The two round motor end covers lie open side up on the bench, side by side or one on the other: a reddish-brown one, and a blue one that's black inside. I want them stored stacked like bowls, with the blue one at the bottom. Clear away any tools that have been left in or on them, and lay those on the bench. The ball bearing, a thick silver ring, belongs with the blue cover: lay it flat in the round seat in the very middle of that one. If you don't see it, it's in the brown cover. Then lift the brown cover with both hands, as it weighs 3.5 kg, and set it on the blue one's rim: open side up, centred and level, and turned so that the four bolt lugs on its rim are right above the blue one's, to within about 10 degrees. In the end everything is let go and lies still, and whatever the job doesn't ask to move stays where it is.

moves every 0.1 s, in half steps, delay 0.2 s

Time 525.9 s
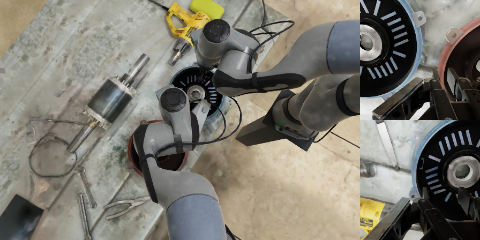C581 R528747335500600503466503406047e622620295 L501752286501600499465500406021e521624187

R422514410492504499500 L447490390502500503506
R421516409490504497500 L449490392
R421514412490504497500 L450488394502500503507
R421514412492502496500 L451488395
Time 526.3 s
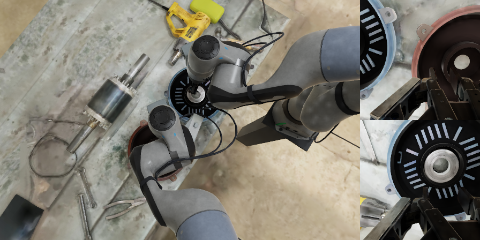C581 R520747323499600504466503406047e619620295 L494751273501600499464499407027e529621181

R423514412493502497500 L452488394504500502507e563496441
R425516411495502496500 L454490396e560498443
R427516414497502495500 L458490398504500502506
R426516415497502495500 L465490402
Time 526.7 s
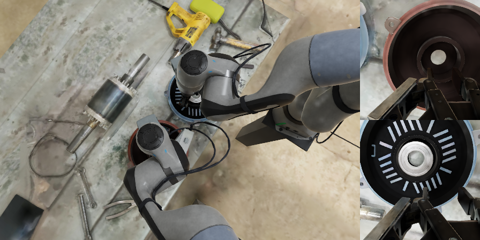C581 R511747312498600502466501406047e613620297 L486751261500600498465498406034e535620176

R426518415495502493500 L468490403506500501506
R429520420495502493500 L470492409
R445520439497502492500 L480492426
R452524446497502492500 L483498434
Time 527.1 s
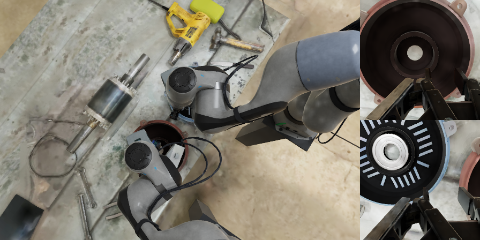C581 R503747300497600501466500406047e607621298 L478750248500600497465497406040e539620171

R459524453497502492500 L486502442
R461524454497502492500 L485504444
R465524456499502491500 L486504449
R470522465500502493500 L490502458
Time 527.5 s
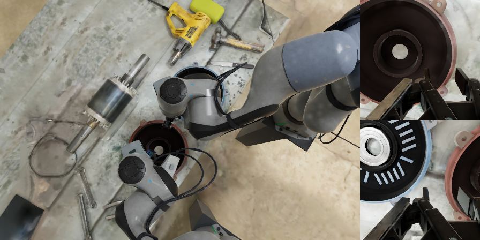C581 R497749293497600501466499406047e602623300 L475751241500600497465497406042e541620168

R476526473500502493500 L496504466
R481528479498502494500 L499508471
R482530481498502494500 L500510473
R480532482498502494500 L499514474
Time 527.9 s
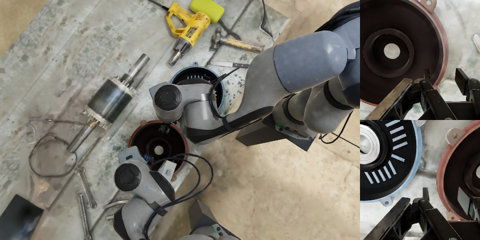C581 R495750290498600501466500406047e598624301 L472752237500600498465498406042e541620168

R479532481 L499516474
R478532479 L498516477
R479526481 L499512478
R479522483 L500508483
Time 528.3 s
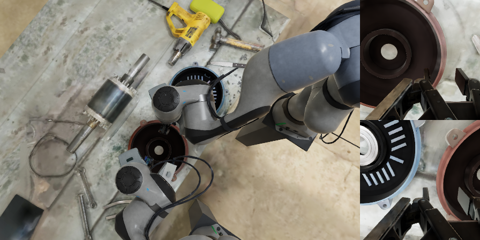C581 R495752289499600500466500406047e596625302 L472754236499600498466498406042e541620168

R480518485 L500506486
R481516487 L500506486
R481516487 L500506486
R481516487 L500506486
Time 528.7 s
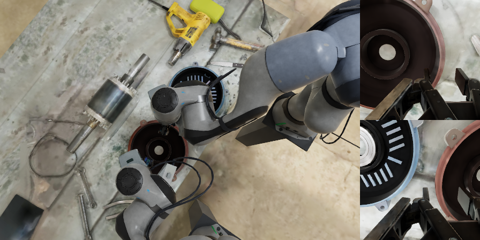C581 R495753289500600500466500406047e595625303 L472754235499600498466498406042e541620168

R484516487 L500506486
R486514490 L500506486
R488512494 L501504487
R488510494 L503502490
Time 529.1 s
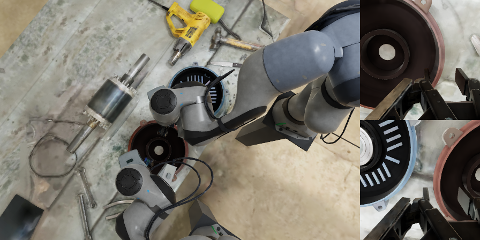C581 R494754288500600500466500406047e594626303 L472754235499600499465498406042e541620168

R488510494 L504498495
R488510494 L504496499
R488510494 L503496500
R488510494 L503496500
